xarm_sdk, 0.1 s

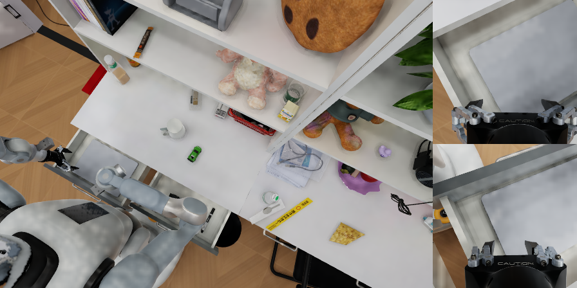R 181 166 -28, -3 24 -97, 39 90 21, 55. L 138 431 -33, 13 -18 -98, -47 -88 10, 101. Camera 317 -306 1167, 21 11 -97, 49 -87 0
right.set_servo_cartesian([181.0, 166.4, -28.2, 167.8, -6.7, 158.3])
right.set_gripper_position(464)
left.set_servo_cartesian([137.7, 430.9, -32.8, 174.0, -11.3, -26.7])
left.set_gripper_position(850)

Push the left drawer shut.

right.set_servo_cartesian([182.8, 169.7, 29.0, 166.9, -6.3, 158.6])
right.set_gripper_position(437)
left.set_servo_cartesian([134.4, 427.5, 19.5, 173.6, -11.0, -26.9])
left.set_gripper_position(848)
